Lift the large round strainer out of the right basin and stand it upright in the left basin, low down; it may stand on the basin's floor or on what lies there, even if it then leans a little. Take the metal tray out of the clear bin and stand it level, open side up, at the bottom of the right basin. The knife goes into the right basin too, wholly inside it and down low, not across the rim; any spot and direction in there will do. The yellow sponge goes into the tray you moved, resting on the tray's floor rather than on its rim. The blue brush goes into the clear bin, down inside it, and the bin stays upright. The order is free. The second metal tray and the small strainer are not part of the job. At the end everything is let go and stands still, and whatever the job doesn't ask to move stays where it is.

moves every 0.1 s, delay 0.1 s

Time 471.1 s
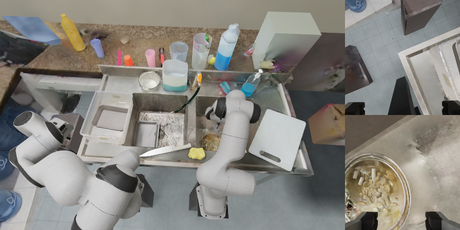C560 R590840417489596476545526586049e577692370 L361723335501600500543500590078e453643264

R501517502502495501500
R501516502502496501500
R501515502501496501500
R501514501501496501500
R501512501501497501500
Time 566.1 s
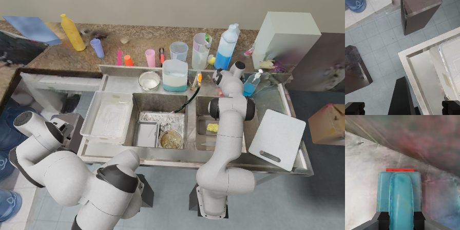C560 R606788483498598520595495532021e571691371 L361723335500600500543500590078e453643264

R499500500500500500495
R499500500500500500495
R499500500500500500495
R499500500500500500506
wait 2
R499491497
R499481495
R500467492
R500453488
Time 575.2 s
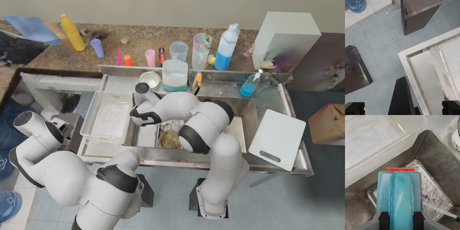C560 R451751407487598517564495577020e529644325 L361723335500600500543500590078e453643264

R458497501499500500500
R456498502499499500500
R452497502499499499500
R459498502
R456499503499499499500
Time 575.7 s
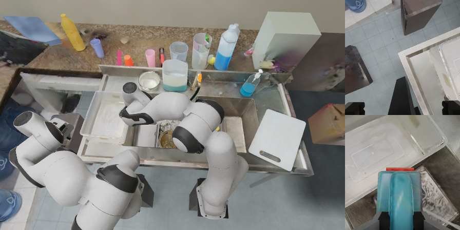C560 R436749405486598517561495579020e523648327 L361723335500600500543500590078e453643264

R454500504499499500500
R450500504499499500500
R458500505
R456501505499499499500
R454501506499499499500
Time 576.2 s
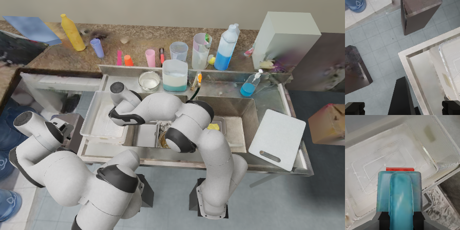C560 R421748404486598516557495582020e515654330 L361723335500600500543500590078e453643264

R449501506499499500500
R456502506
R455507507499499500500
R454511507499498499500
R450513508499498500500
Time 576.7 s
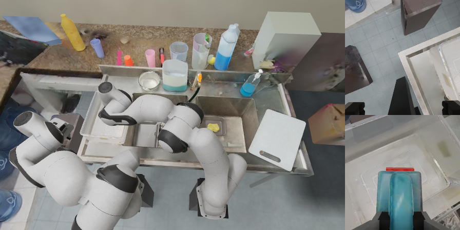C560 R407748404485598515554495584020e508662333 L361723335500600500543500590078e453643264

R458512507
R466523508
R474533509
R477542509
R482535508
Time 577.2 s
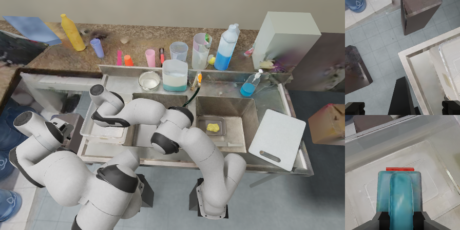C560 R395756404485598515551495586020e500674335 L361723335500600500543500590078e453643264

R485537507
R488538506
R490540506
R491535506
R492533506
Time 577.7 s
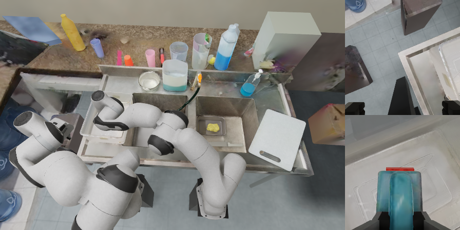C560 R392771405486598513551495586020e496686338 L361723335500600500543500590078e453643264

R492528506
R492523506
R493519506
R493515506
R494512505
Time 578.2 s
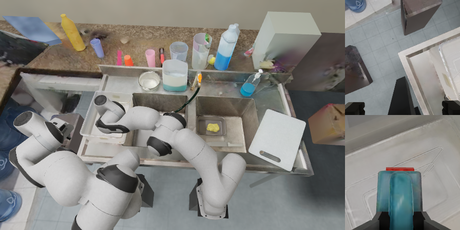C560 R391781406486598513551496586020e494693339 L361723335500600500543500590078e453643264

R494511505
R494510504
R494510504
R495510504
R495507504
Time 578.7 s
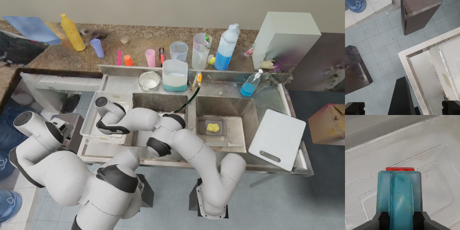C560 R391785406486598513551496586020e493697340 L361723335500600500543500590078e453643264

R495504505
R496501504
R496500504501502501540
R496500504501502501540
R497501503501502501529
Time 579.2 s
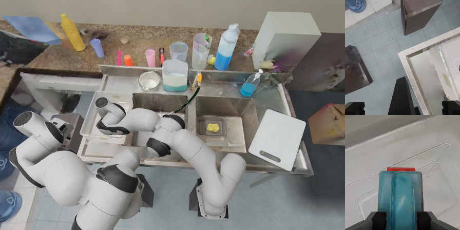C560 R390787406486598513551496586042e493698340 L361723335500600500543500590078e453643264

R498502502501502501507
R499503501
R499502501
hold
hold
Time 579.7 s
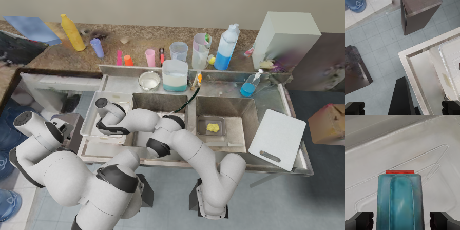C560 R390787407485598514552495585058e493699340 L361723335500600500543500590078e453643264

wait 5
R502488498
R504477496
R505462495
R507450494
R510437492
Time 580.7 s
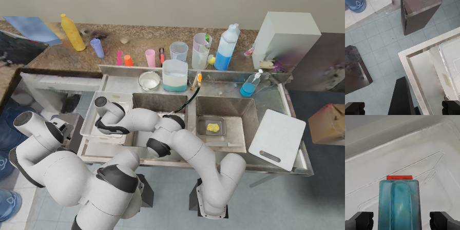C560 R388782408483597516552495585058e493697339 L361723335500600500543500590078e453643264

R512429490497500497500
R514424489497500496500
R514423488496500496500
R514446487496500497500
R513470487496499497500
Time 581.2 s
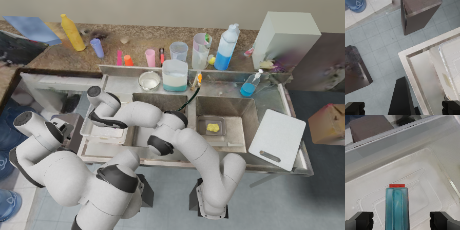C560 R388757409483597518553494585058e495686338 L361723335500600500543500590078e453643264

R512491487496499497500
R511503488495499497500
R510504489495499498500
R509501490496499498500
R508498491496499499500
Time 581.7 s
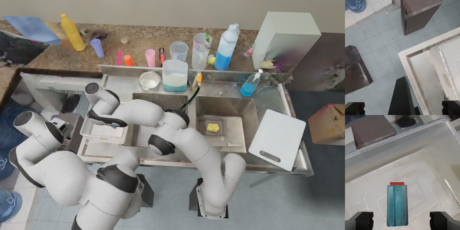C560 R389753408484597517553494585058e497681337 L361723335500600500543500590078e453643264

R507496494497500499500
R505495496
R503497499
hold
hold
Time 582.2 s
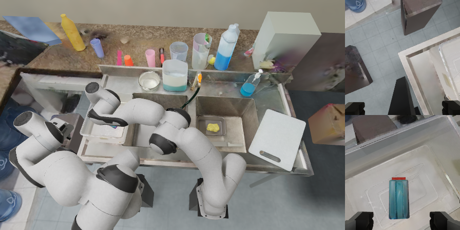C560 R391752406486598515553495585058e498678336 L361723335500600500543500590078e453643264

R498503500
R498502501
R498501501
R498501501
R498501502
R498501502
R498501502
R498501502
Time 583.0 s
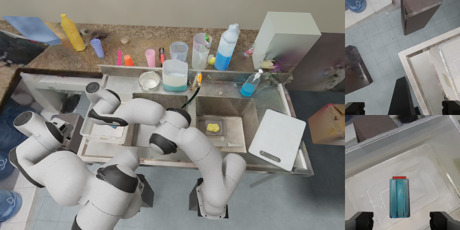C560 R391752406486598514553495585058e498678336 L361723335500600500543500590078e453643264

R498501502
R498501502
R498501502
R498501502
R498501502
R498501502
R498500502
R498500501
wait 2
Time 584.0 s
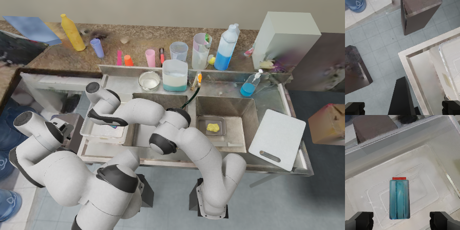C560 R391752406486598514553496585058e498679337 L361723335500600500543500590078e453643264

done
